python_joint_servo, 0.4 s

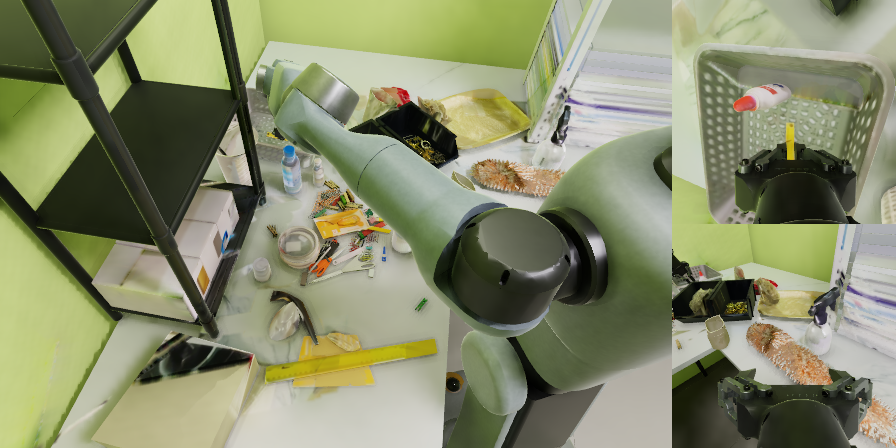R joints -117 71 69 135 26 -29 -31, 300 -321 128, 78 24 -57, 27 -96 -4, 103. L joints 153 70 -71 -31 -24 -12 34, 780 318 23, 45 1 -89, -81 43 -40, 12. Camera -179 441 875, 58 -17 -80, -28 -96 0
right.servo_j([-2.046, 1.241, 1.202, 2.356, 0.462, -0.497, -0.537])
right.gripper.move(0.103)
left.servo_j([2.678, 1.226, -1.236, -0.534, -0.426, -0.216, 0.597])
left.gripper.move(0.012)

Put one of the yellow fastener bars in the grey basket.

left.servo_j([2.675, 1.226, -1.236, -0.541, -0.427, -0.212, 0.596])
left.gripper.move(0.000)
